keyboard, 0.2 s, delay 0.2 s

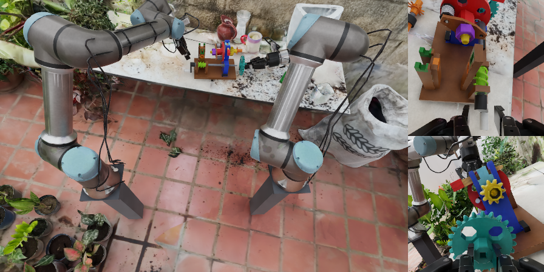R 242 873 930, -97 20 -14, -4 45 89, 27. L -66 815 937, 44 87 -21, 4 -25 -97, 37. Camera 944, 2 87 50, 100 -2 0

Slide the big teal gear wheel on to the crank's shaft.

R> x26 L> d6 f11 s3
